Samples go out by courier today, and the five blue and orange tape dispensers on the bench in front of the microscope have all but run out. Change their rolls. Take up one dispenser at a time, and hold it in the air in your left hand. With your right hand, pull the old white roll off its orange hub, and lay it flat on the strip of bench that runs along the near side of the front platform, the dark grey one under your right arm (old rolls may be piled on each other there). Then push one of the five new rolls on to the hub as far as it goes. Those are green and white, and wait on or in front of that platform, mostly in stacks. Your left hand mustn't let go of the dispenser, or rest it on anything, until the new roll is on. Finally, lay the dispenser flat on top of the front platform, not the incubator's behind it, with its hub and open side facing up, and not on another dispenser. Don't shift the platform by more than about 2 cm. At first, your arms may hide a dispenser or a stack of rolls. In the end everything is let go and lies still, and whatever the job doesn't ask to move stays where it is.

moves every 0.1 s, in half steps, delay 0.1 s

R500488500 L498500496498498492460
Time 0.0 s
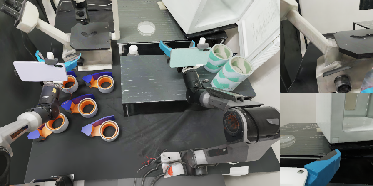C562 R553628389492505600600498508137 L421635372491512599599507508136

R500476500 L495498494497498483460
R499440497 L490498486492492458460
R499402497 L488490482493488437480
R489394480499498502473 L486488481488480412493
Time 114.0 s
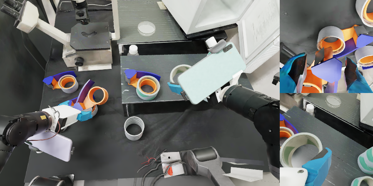C562 R538608322468563571575471560095 L451650307514587548405498530057

R336498467503416485490
R337502465506416485490
R337500465510416485490
R336502467515418489490
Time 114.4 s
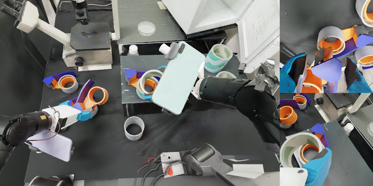C562 R512611316445569548535466587095 L451650307514587548405498530057

R333502468517420490490
R332508469521424490490
R335502469529424493490
R347506472532430495490
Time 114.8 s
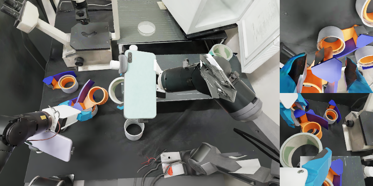C562 R485616310435571525491459591095 L451650307514587548405498530057

R357512475534436497490
R394526488529452500490
R424538501522466503490
R459532513514482505490
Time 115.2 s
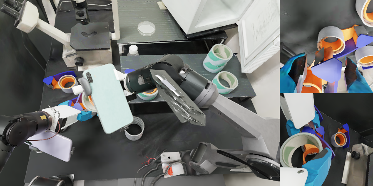C562 R467623306431571514463448577095 L451650307514587548405498530057

R481528516509490504490
R491512513505496503490
R494498513505498503490
R493490510
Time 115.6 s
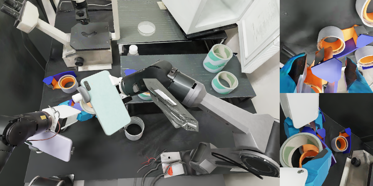C562 R465628307430571512459447574095 L451650307514587548405498530057

R494488508
R494488508
R494488508
R495490507
R497490505
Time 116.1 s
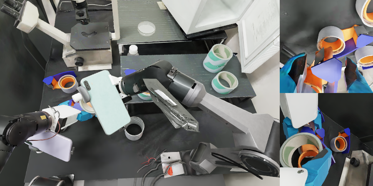C562 R465628307430570513459446574095 L451650307514587548405498530057

R498492503
R498494503
R499496502
hold
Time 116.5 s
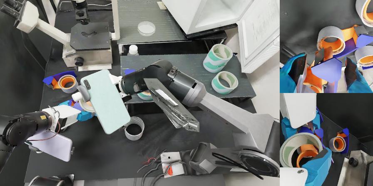C562 R464627308429570513460445573095 L451650307514587548405498530057

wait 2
R501506503
R501512506498502499490
R502518508498500496490
R503526507499500494490
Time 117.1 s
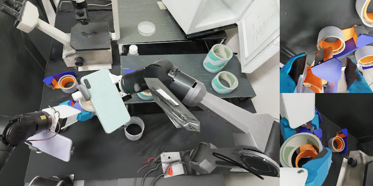C562 R464627309429569514460445573095 L451650307514587548405498530057

R504528508500498493490
R505528506500498493490
R505522511
R503516514
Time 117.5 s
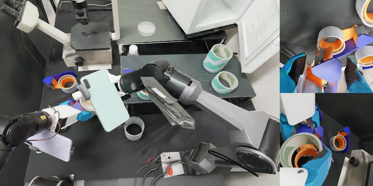C562 R464630310431571513459446573095 L451650307514587548405498530057

R502508518499504497490
R500500522
R500498517497506501490
R501500516497508501490
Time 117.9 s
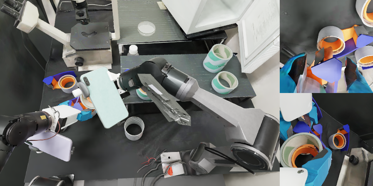C562 R464631313432572514459447574095 L451650307514587548404499530057

R501502516489516502490
R499502519481524504490
R499506519473532503490
R500508517471536504490
